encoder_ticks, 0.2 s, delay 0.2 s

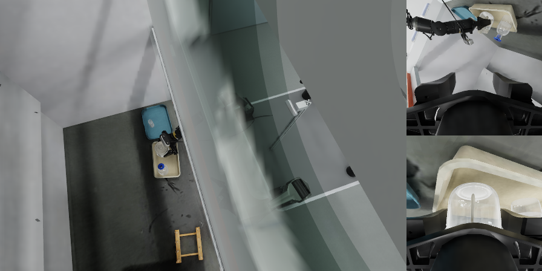R joints 12 126 -101 0 20 1, 599 -181 48, 77 14 -63, -18 98 0, 84. L joints 8 98 -83 -82 67 66, 428 148 248, 48 -86 -20, 72 51 -47, 66. Camera 522 328 1325, -13 -37 -92, -94 33 0
2181,3481,894,2045,2281,2058,84,2138,3166,1103,1119,2811,2802,66

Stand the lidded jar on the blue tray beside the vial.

2179,3472,899,2048,2268,2055,86,2138,3166,1103,1119,2811,2802,66
